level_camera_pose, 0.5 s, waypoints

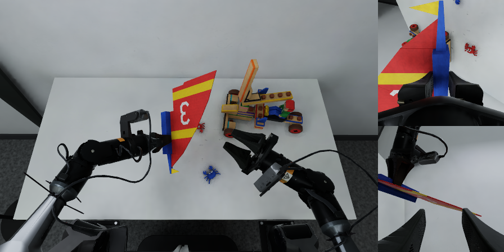R 113 540 213, -86 -9 50, 26 -93 28, 44. L -66 647 260, 71 56 42, -68 71 20, 22. Camera 884, 1 91 42, 100 -1 0
R528635303414491550526407528044 L484662315571556542432571520022

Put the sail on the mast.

R523637299411497545515404524044 L499642301589534531465593498008
